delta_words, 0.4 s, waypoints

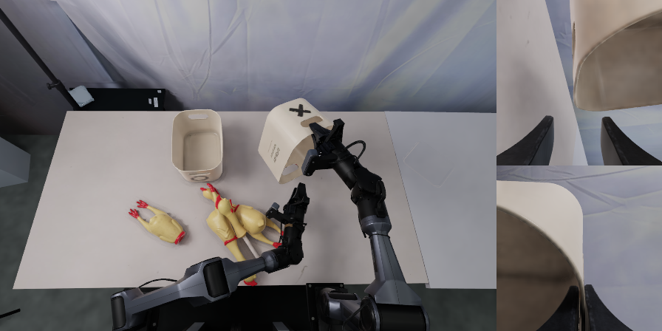R 194 622 377, -40 24 89, 5 -96 28, 3. L 190 855 276, 23 12 96, 19 -98 8, 36. Camera 974, 2 92 39, 100 -2 0

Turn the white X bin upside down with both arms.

R tipaway 0 close 3 L left 5 away 30 tipaway 0 close 6
